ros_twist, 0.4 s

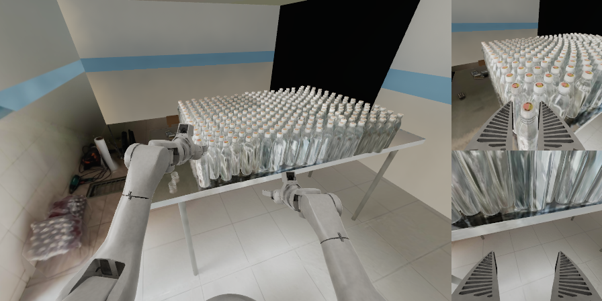R 517 -220 27, 76 1 -66, 2 -100 0, 119. L 589 141 238, 86 -17 -47, -19 -98 0, 51. Base. Camera -106 24 675, 84 0 -55, 0 -100 -1

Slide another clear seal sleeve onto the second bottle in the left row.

right_twist: {linear: {x: 0.000, y: 0.000, z: 0.000}, angular: {x: 0.00, y: 0.00, z: 0.00}}
right_gripper: {position: 0.119}
left_twist: {linear: {x: -0.072, y: 0.156, z: 0.066}, angular: {x: 0.00, y: 0.00, z: 0.10}}
left_gripper: {position: 0.052}
cmd_vel: {linear: {x: 0.000, y: 0.000}, angular: {z: 0.000}}
